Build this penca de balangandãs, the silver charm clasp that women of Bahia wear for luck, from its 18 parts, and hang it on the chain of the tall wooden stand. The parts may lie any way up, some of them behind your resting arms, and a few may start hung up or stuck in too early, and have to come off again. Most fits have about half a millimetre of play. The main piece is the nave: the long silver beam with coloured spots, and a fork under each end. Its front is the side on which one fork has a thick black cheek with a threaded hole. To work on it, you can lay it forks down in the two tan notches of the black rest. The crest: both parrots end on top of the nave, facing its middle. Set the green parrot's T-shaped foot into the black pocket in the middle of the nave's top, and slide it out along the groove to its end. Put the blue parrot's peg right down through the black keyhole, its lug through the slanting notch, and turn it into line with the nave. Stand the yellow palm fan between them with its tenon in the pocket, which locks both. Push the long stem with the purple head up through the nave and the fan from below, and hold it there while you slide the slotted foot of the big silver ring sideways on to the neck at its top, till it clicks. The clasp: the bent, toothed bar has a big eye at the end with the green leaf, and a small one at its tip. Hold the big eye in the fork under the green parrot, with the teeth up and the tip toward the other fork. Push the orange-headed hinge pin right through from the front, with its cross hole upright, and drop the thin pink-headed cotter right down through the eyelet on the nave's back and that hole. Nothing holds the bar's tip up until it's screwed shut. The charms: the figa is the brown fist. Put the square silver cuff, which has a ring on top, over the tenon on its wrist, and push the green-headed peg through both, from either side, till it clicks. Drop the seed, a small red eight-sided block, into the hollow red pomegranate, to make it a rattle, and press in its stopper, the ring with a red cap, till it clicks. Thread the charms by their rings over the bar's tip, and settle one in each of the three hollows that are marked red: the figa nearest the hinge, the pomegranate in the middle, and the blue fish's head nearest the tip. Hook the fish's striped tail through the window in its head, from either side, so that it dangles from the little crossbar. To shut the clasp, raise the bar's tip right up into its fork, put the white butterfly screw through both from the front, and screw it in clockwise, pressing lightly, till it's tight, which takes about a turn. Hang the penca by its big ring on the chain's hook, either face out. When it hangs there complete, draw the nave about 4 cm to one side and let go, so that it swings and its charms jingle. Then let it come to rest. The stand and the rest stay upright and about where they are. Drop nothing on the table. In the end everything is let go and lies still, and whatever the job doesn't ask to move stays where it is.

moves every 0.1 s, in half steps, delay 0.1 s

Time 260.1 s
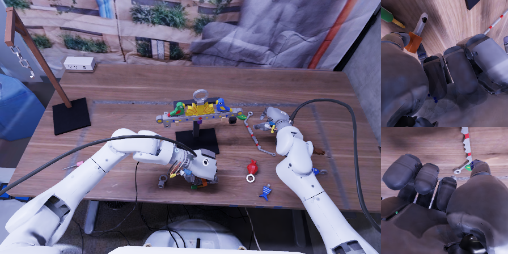C555 R568701398473593526439505421039e593653263 L514709336501596527598494519011e414646286

R492506542494486494500 L556492495504514500491e530488539
R484516551492480494500 L564496493506518502491e540486544
R479514563492476496500 L579494486508524502491
R490506542496484496500 L556492491506516500491
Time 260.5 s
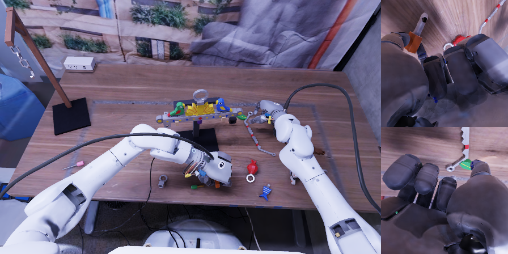C555 R565703407473595518451502413039e592649273 L525709335502596530600495508011e422645294

R490518537496488496500 L552496492506514502491
R484536535496488496500 L550506494506514504491
R484538535496488496500 L556504489504516502491e540482534
R491526526496492498500 L538500494504510500491e523480527
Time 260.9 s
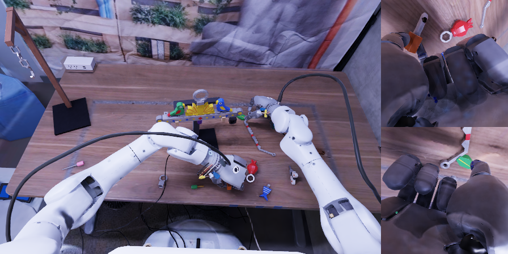C555 R562708414473596513460501408039e589645283 L535710333503594533600497498011e431644299

R499510514 L516510501
R502502506 L506520500
L504522496
L504518496
